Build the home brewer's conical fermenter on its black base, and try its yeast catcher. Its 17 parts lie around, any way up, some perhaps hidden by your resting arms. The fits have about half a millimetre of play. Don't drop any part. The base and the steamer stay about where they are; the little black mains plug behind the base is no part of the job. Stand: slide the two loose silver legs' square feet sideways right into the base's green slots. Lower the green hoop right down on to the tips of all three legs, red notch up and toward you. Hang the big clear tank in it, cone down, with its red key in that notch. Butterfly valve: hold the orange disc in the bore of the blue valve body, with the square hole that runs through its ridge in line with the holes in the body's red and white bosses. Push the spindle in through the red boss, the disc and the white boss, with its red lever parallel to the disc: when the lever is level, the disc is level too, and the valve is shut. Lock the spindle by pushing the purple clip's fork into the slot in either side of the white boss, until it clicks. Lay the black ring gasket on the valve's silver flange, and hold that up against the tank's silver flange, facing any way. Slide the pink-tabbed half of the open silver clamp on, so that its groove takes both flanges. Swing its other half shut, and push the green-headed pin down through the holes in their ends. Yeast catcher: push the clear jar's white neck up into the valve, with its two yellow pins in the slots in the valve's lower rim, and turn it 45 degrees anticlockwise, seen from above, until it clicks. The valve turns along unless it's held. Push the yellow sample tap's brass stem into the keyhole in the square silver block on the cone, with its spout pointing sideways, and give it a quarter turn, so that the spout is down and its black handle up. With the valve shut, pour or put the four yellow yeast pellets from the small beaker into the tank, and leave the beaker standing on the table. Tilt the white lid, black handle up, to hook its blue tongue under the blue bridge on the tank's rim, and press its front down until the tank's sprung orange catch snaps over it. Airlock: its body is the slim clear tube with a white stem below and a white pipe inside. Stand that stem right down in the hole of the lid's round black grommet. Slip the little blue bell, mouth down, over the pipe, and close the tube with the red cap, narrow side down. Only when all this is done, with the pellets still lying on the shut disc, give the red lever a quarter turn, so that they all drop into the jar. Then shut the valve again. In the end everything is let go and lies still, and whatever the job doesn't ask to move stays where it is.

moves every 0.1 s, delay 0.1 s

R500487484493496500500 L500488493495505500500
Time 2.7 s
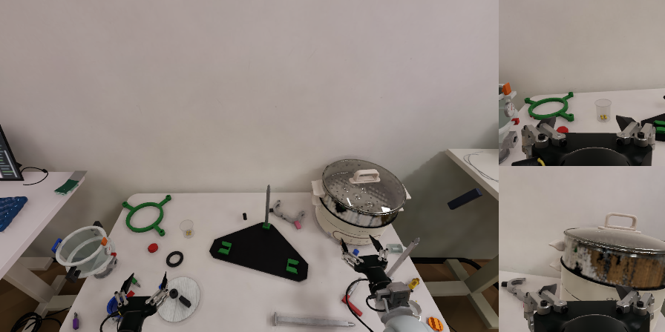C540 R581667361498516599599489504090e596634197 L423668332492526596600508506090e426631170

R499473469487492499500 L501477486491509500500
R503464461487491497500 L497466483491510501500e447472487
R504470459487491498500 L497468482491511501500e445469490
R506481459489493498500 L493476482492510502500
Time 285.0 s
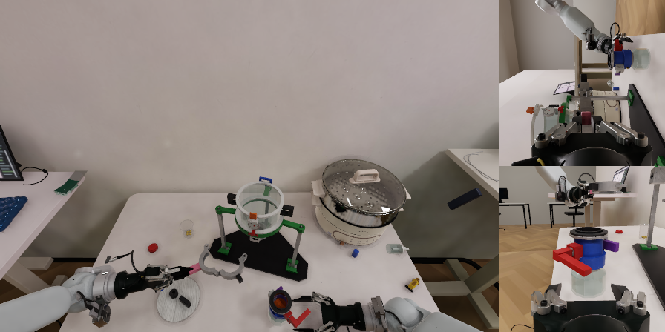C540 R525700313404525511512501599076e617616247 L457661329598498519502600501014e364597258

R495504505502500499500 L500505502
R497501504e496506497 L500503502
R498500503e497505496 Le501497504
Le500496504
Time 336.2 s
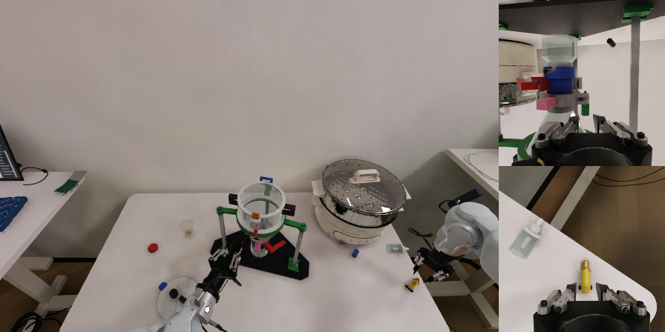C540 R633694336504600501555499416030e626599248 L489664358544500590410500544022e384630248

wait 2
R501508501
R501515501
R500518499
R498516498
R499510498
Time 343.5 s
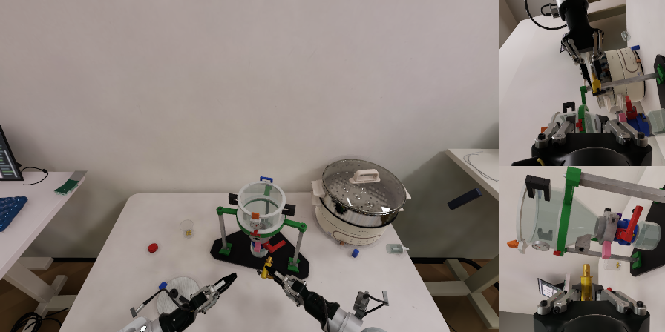C540 R505658330425507566516598508015e622614225 L487653321581487558500597523030e369617227

R482494499505498504490 L500508495498501496500
R485496500503499503490 L500507496498501497500
R488495501503499503490e490514498 L500506496498501498500
R490495500503499503490e491512498 L500504497498501498500
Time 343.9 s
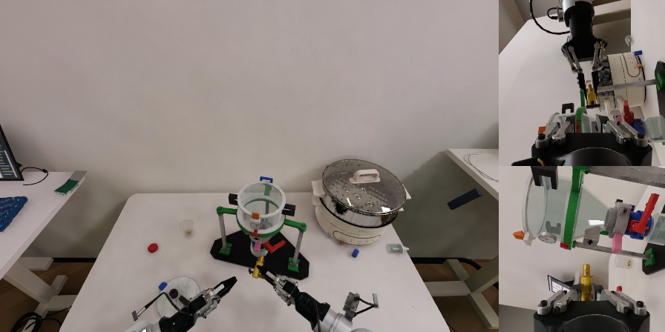C540 R499656329423500564511598514015e618619226 L487656320581485557504598521030e370618227

R492497501 L501503497
R492498500502500502490 L501503497499501498500
R491497500502500502490 L501503497498501498500
R492498500502499502490 L500504497
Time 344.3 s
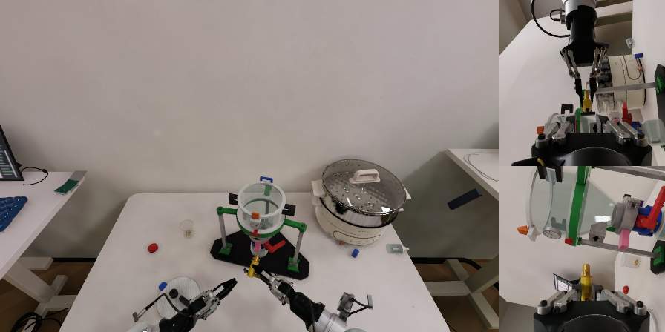C540 R496655329423496564509598516015e616622226 L487657319581484556506598519030e370619227

R495498500 L500502498
R498499501 L501502498
R498498501
R498498500
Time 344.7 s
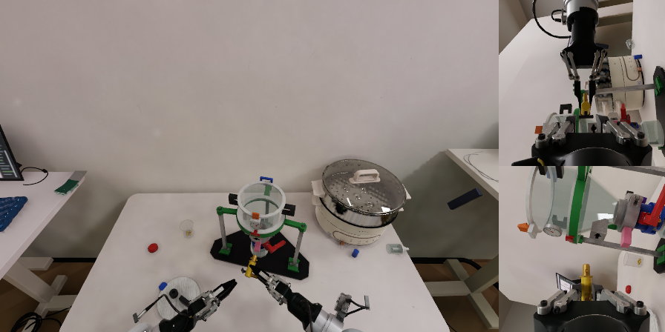C540 R495655329423495564508598518015e615623226 L487657319581484556506598518030e370619227

hold
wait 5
L507498505
L512497508500499500500
L512495509
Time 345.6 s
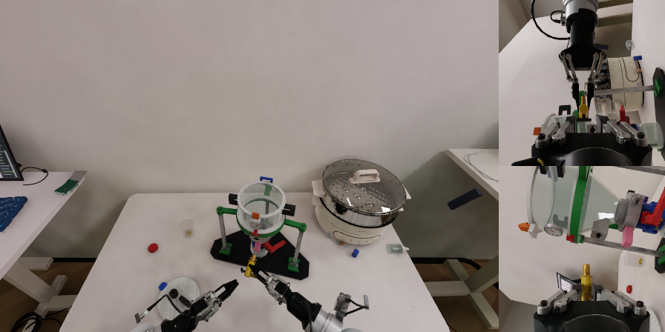C540 R495655329423495563508598518015e615623226 L489657320581485557507598517030e371620227

L510496507
L508496507
L507497507
L505497505
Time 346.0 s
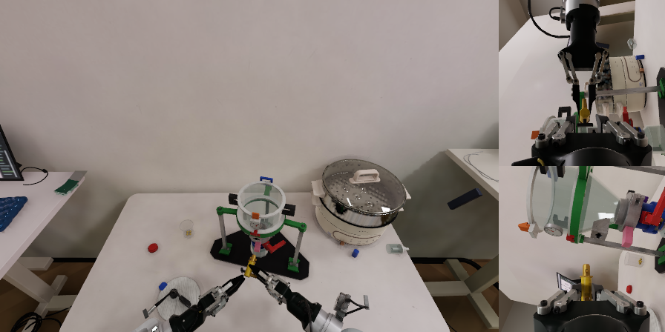C540 R495655329423495563508598518015e615623226 L493656322581484557507598518030e373623229

L505498505
L505498505
L506498506
L505498505
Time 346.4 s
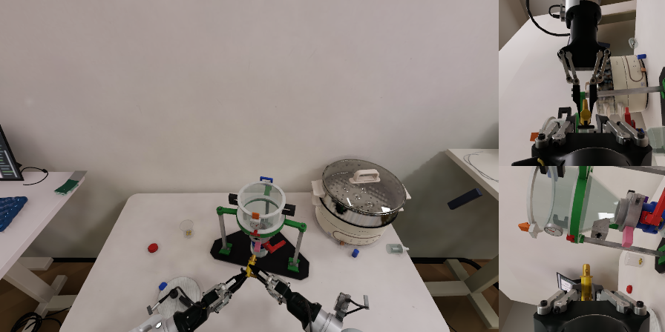C540 R495655329423495563508598518015e615623226 L495656323581484557507598518030e374624230

L503499503
L501499502
hold
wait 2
L500500501501500500470
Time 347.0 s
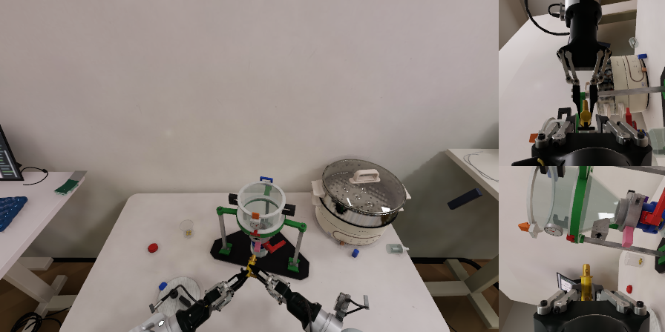C540 R494655329423495563508598518015e615623226 L496656324581484557507598518025e375624230

L500500501501500500470
L500500501500499500480
L500500501500499500485
L499500500500500500485
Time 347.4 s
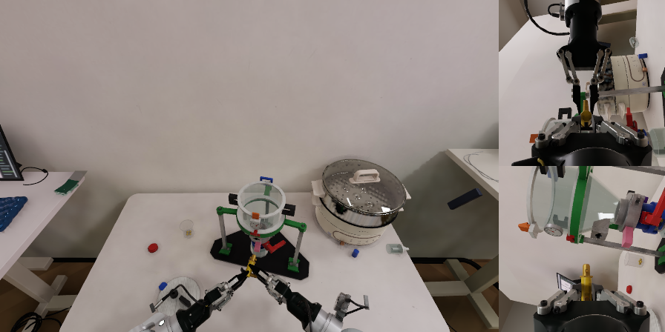C540 R495655329423495564508598518015e615623226 L496655324581484557507598518016e375625230

L499500500500500500485
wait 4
R500500500500500500514
R500500500500500500514
R500500500500500500512
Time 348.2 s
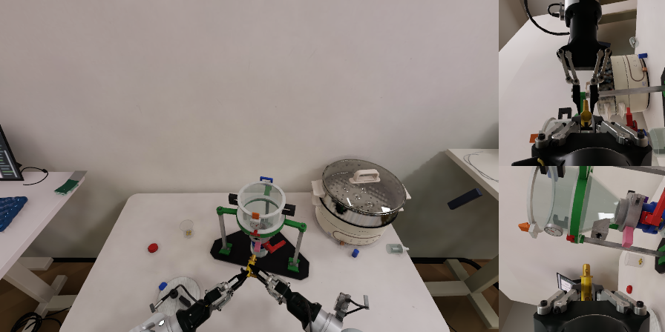C540 R494654329423494563507598518024e615623226 L496656324581484557507598518016e375625230

hold
hold
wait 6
R509501494
R516501488
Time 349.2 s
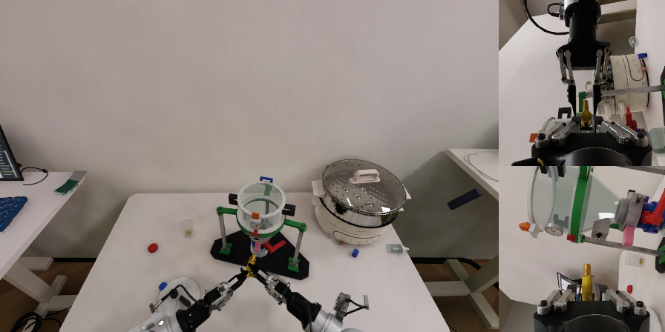C540 R495654328423494563507598518028e616622225 L496656324581484557507598518016e375624230

R519503485
R512503490
R510502493
R510500493
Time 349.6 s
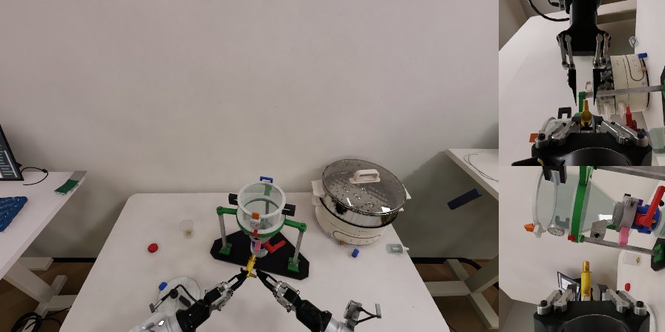C540 R500655324423494563507598518028e619618223 L496656324581484557507598518016e375624230

R510501493
R508502493
R507501494
R507501495
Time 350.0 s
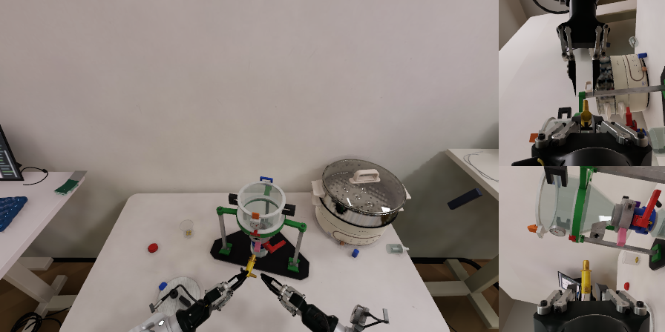C540 R503655322423494563507598518028e620616222 L496656324581484557507598518016e375624230

R508500495
R507500495
R504500496
R502500498
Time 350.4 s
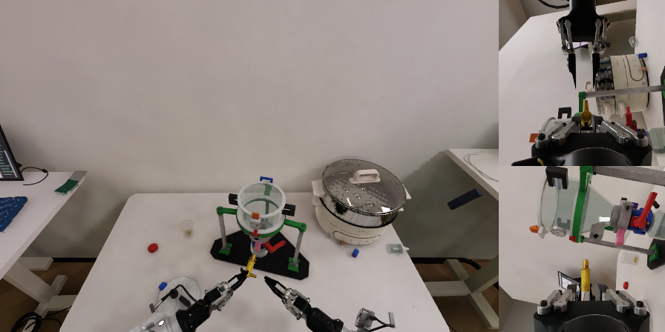C540 R505656320423495563508598518028e622614221 L496656324580484557507598518016e375625230

hold
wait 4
R508500501505499495500 L502501507496497501490
R515501502510498490500 L503501514493494502490
R520502504512497487500 L505498515492493502490
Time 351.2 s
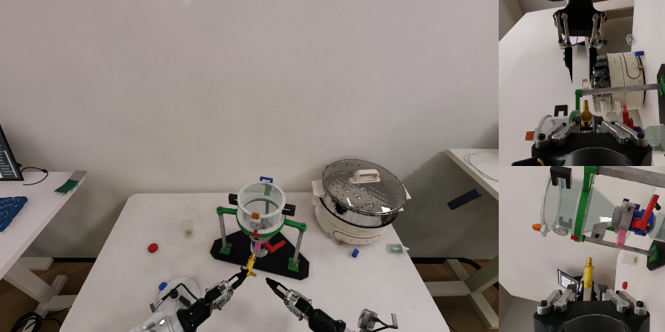C540 R508655320422495562513596524028e623611221 L496656327578489561504599513016e375625230

R521502505513497486500 L504498515492493502490
R521501505513497486500 L505498515492493502490
R521501505513497487500 L505498516492493503490
R521501505513497487500 L504497509495497501490
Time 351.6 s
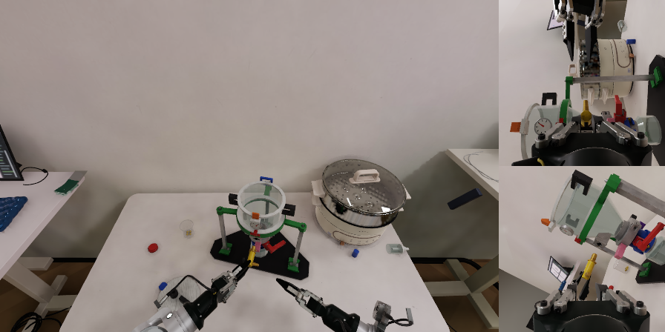C540 R515656320418499557529586542028e627604222 L498658334571501570498600501016e376626230

R521502505513497486500 L502495503
R521501504513497486500
R521501505513497487500
R521501505513497487500
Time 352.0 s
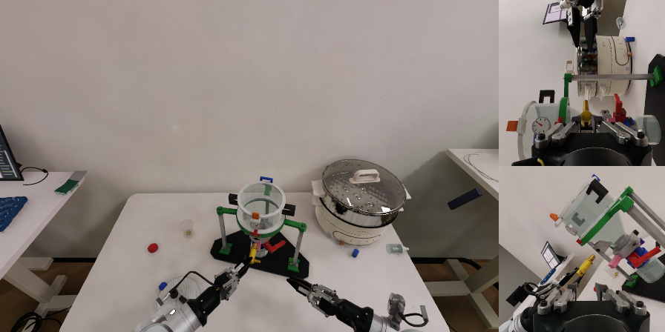C540 R522656321416505554541570558028e630598223 L498656334571501570499600500016e377626230

R521501505512497487500
R521501505512497487500
R522501505513497487500
R522501505513497486500
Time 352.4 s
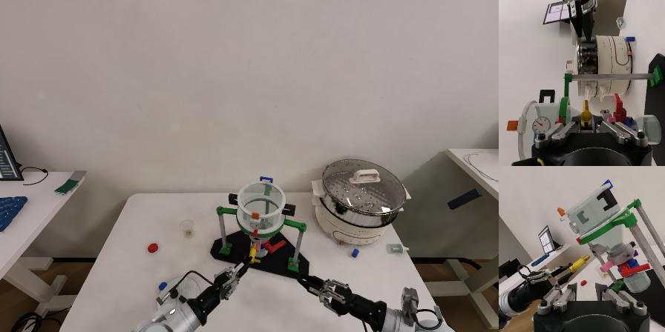C540 R530657322415511551549551571028e632592224 L498656334571501570499600500016e377626230

R522502505513497486500
R521501505513497487500
R521501505512497487500
R514500504507499492500
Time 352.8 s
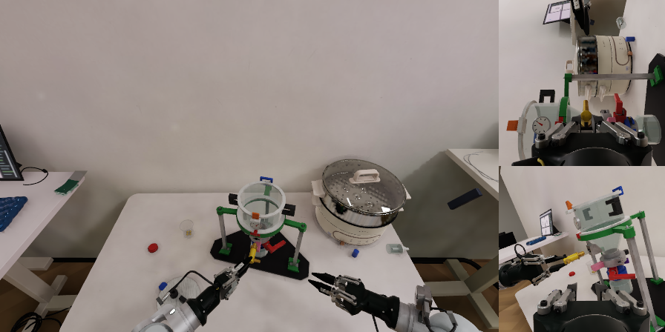C540 R537657322415518549552528580028e633586224 L498656334571501570499600500016e377626230

R513500505507499493500
R512501503508498492500
R514501504508498492500
R509500503505499495500
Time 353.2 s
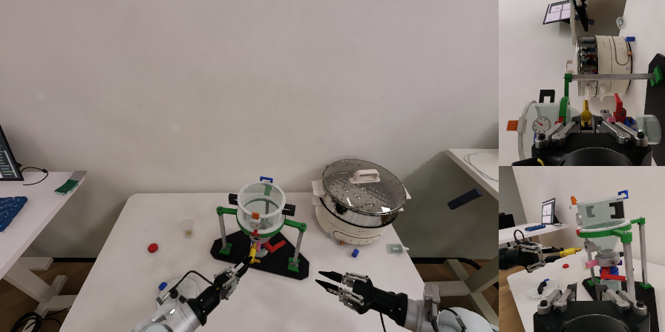C540 R541658323416522549552515584028e634583224 L498656334571501570499600500016e377626230

R508500503504500496500
R508500503505499495500
R509500502505499495500
R509500503505499495500
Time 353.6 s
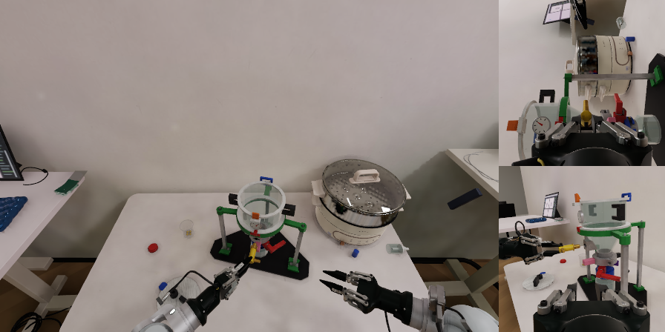C540 R544658323416524549552506585028e634581224 L498656334571501570499600500016e377626230

R509501503505499494500
R507500503503500496500
R504499503
hold
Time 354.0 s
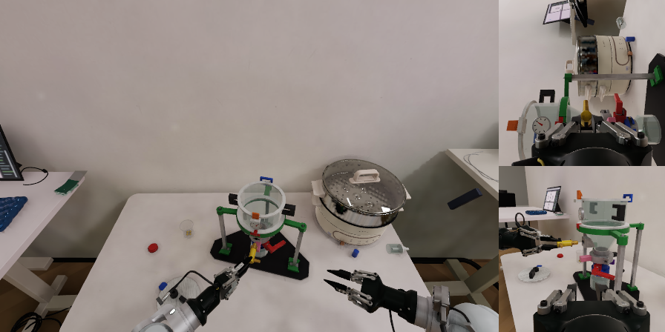C540 R546658324417526550551500586028e634579224 L498656334571501570499600500016e377626230

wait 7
L501500504
L502500508
L503500509500499501490
L502500508
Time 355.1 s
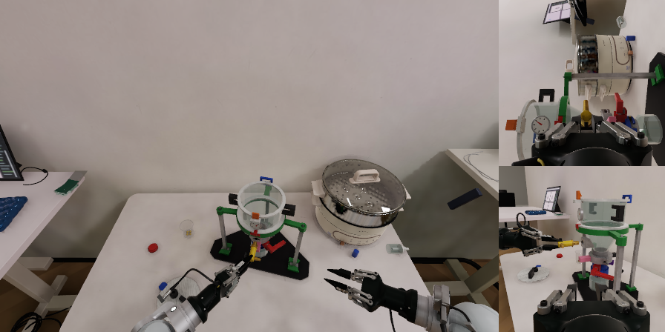C540 R547658324417526550551500586028e634579224 L499657337571501570498600500016e377627231

L502499507
L502500506
L502500505
L501500504
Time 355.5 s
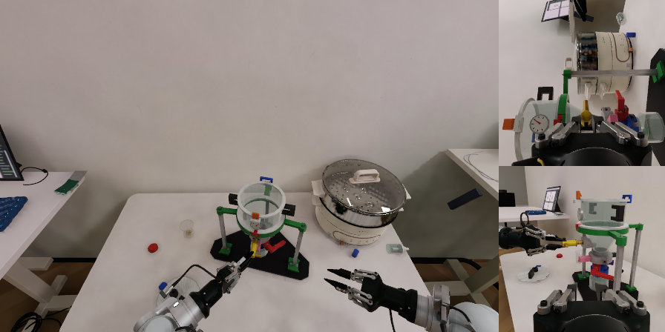C540 R547658324417526550551500586028e634579224 L499656339571501571498600500016e378628232

L501500504
L501500503
hold
hold
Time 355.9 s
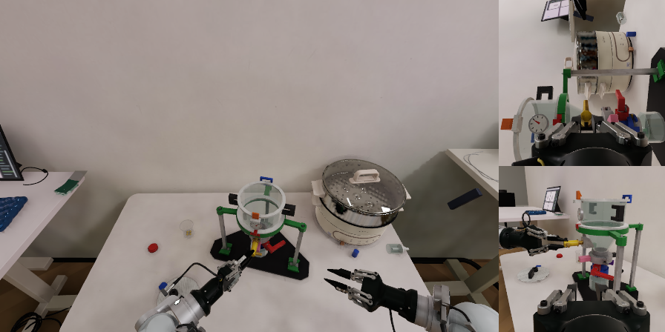C540 R547658324417526550551500586028e634579224 L500656340571501571498600500016e379629233

hold
L500500502
L501500505
L501500506
L501500506
L501500506
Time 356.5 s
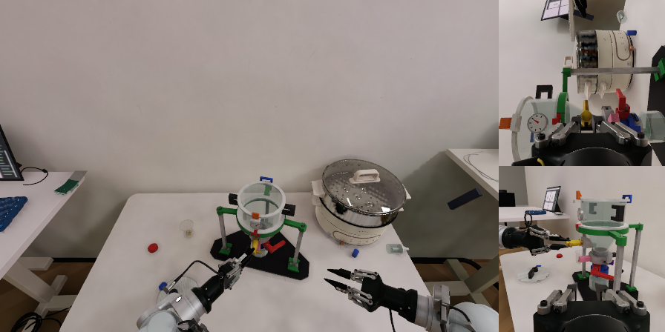C540 R547658324417526550551500586028e634579224 L500656342571501571498600500016e380629234

L501500506499500499490
L501500504
hold
hold
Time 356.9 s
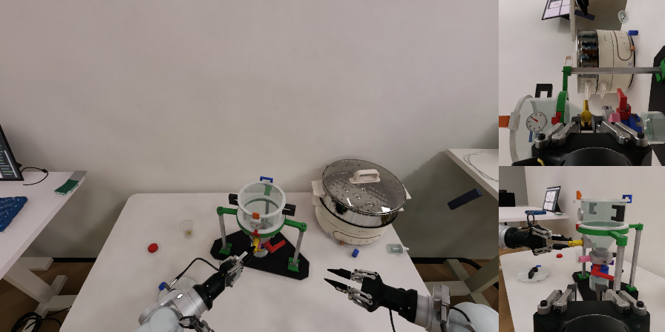C540 R547658324417526550551500586028e634579224 L501656343571501570499600499016e380629235

L499500502
L499500502
L499500502
L499500502
L499500502
L499500502
L499500502
L499500502
L499500502
L499500502
L499500502502500508490
L499501502504500515490
L498500502505499518490
L498500502504499518490
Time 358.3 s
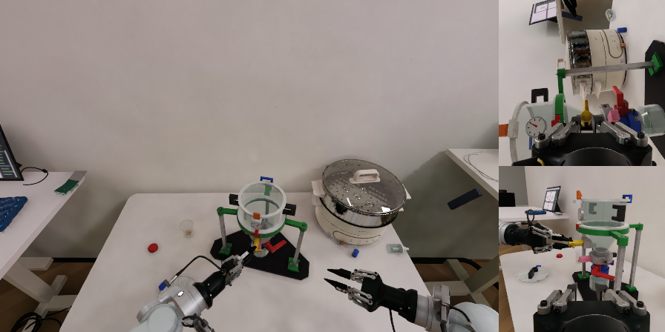C540 R547658324417526550551500586028e634579224 L501657343570510570482598504016e378627237

L498500502504499517490
L498500502504500517490
L498500502504500518490
L498500502505499518490
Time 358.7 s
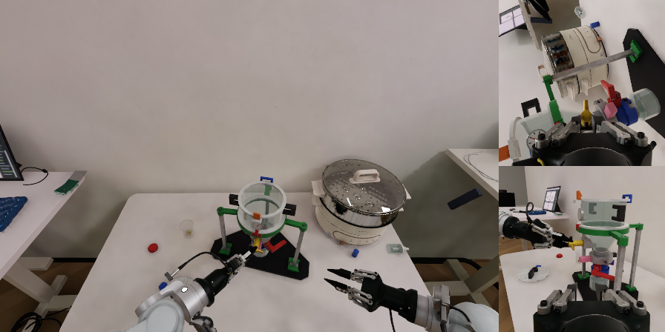C540 R547658324417526550551500586028e634579224 L501657343567523571458590510016e376624241

L498500502505499517490
L498500501504499517490
L498500501504500518490
L499500501504500518490
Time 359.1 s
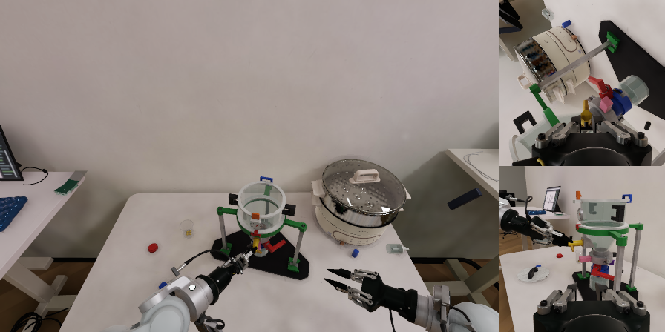C540 R547658324417526550551500586028e634579224 L501657343559534573437576515016e377623246

L500500501505500518490
L500500501505500517490
L500500501504500517490
L500500501504500517490
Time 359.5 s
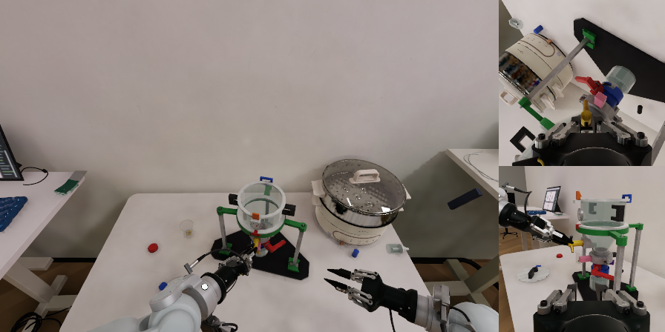C540 R547658324417526550551500586028e634579224 L500657343549543576420556520016e380624252

L500499501505500518490e514508513
L500500501505500518490e516509513
L500500501504500517490
L500500501504500517490
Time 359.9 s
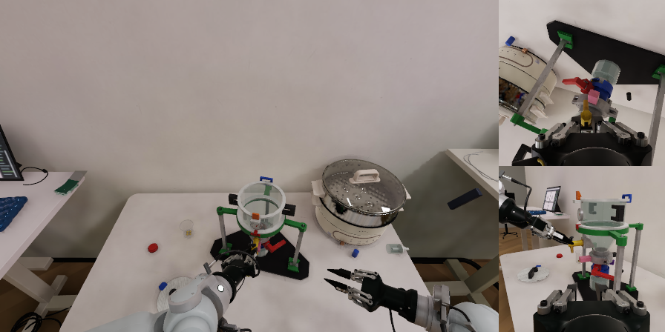C540 R547658324417526550551500586028e634579224 L500657343537549579408533523016e386627258

L500500501505500517490
L500500500505500517490
L500500500505500518490
L500500500504500518490
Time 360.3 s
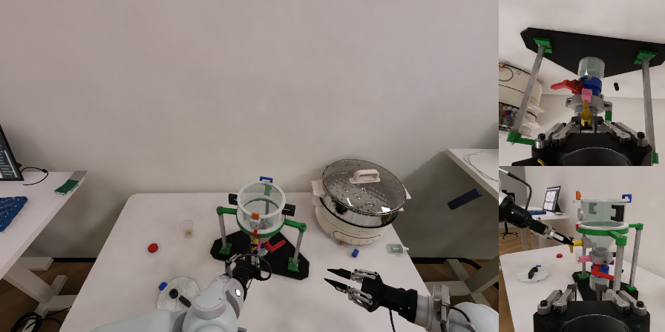C540 R547658324417526550551500586028e634579224 L500657343524551583403507524016e393629264

L501500500502501510490
L501500501501501503490e505505497
Le502505494
hold
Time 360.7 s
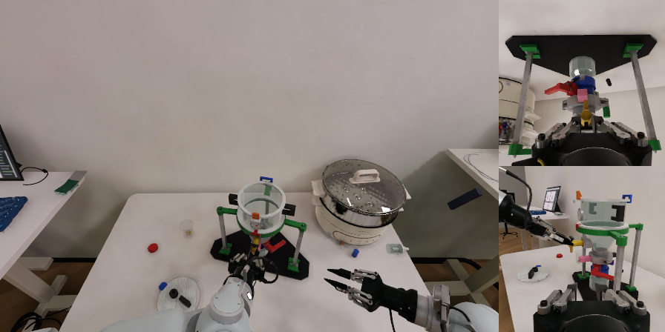C540 R547658324417526550551500586028e634579224 L500657343520551583403498525016e397630267

hold
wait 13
L500500501500500500514
L500500501500500500510
L500500500500500500508
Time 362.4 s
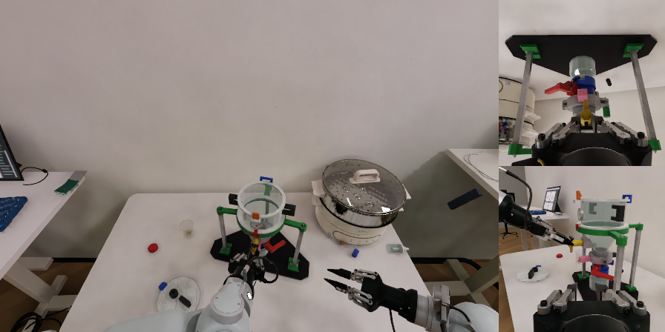C540 R547658324417526550551500586028e634579224 L500657343520551584403498524024e397631266

hold
hold
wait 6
L495493488500500500540
L491486476500500500540
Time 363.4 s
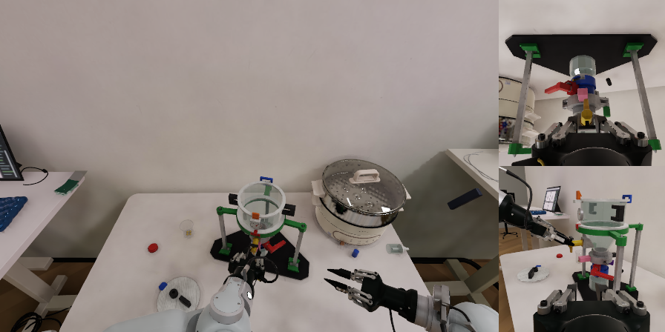C540 R547658324417526550551500586028e634579224 L499656342520551584403498524034e396631265

L493486476500500500536
L484495490500502499517e482498479
L471503502500503499507e467487474
L466507506
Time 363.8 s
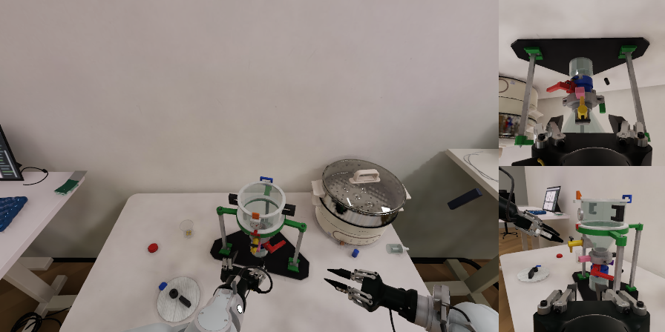C540 R547658324417526550551500586028e634579224 L491655337522551583404498527070e387627259

L471506510501501500500
L471509513501503500500
L465512516500503501500
L466513518500503501500
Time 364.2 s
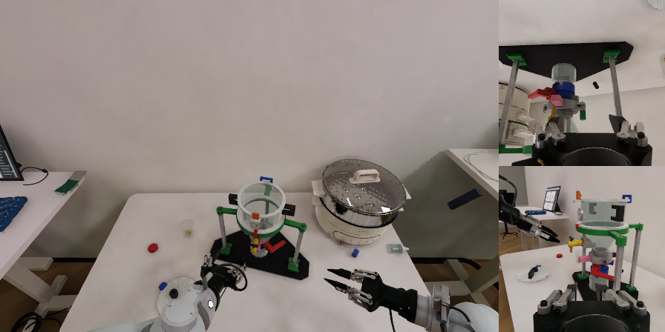C540 R547658324417526550551500586028e634579224 L481658340526551582405499531070e376619253

L468513521501504500500
L469515522501504500500
L478509515
L478508515501501501500
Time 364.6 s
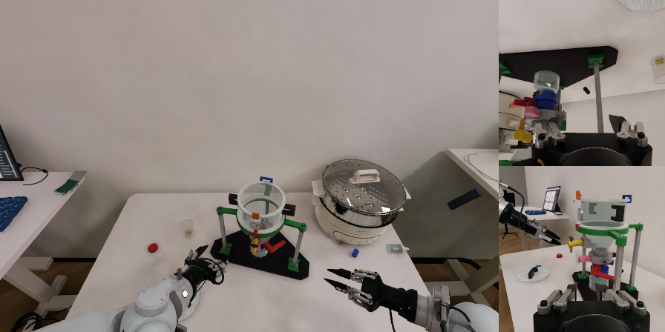C540 R547658324417526550551500586028e634579224 L470664347530551580407498536070e367609249

L477510517501504500500
L465515522501503501500
L477508515
L478508514500501501500
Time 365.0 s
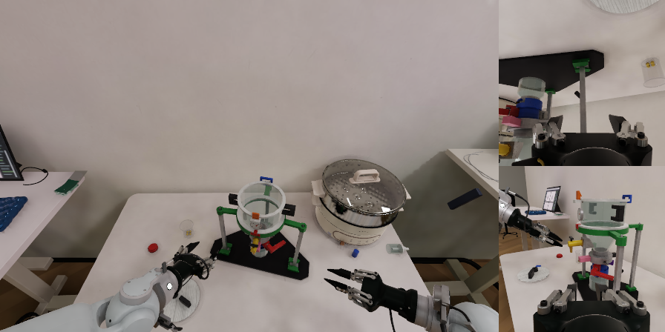C540 R547658324417526550551500586028e634579224 L462669352534551579408498540070e363603247

L476509516500504500500
L464514522501503501500
L475508516e497497494
L478509514501502500500e498499495
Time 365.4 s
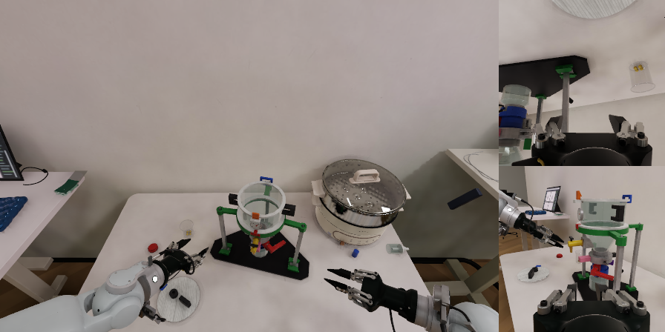C540 R547658324417526550551500586028e634579224 L453673358537551578410498544070e362600246

L476512515500504499500
L464516520500503501500
L475508516
L478508517501502501500
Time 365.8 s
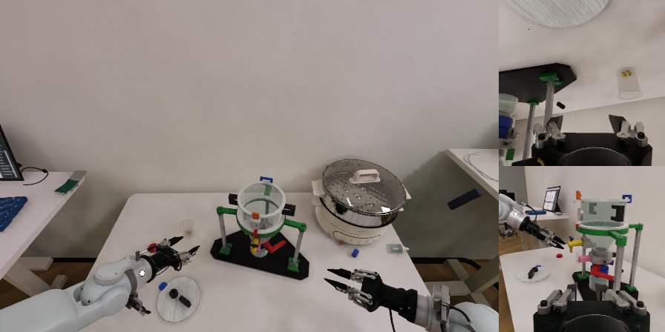C540 R547658324417526550552500586028e634579224 L444678363541551575413499549070e361599245

L479512519501504500500
L469517524501504500500
L479511515
L481512518500502501500
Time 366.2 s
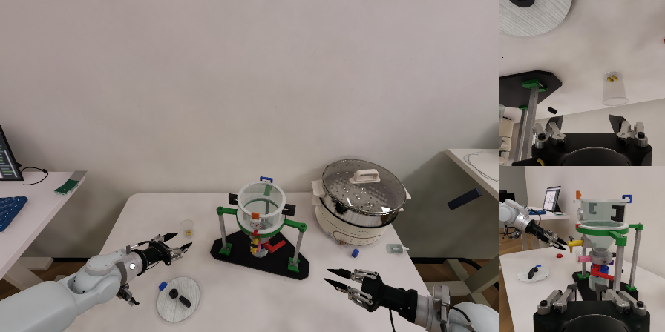C540 R547658324417526550552500586028e634579224 L436683369546550573416499554070e363601248

L485515521500505500500
L479518526501504500500
L481513519
L490511516500502501500
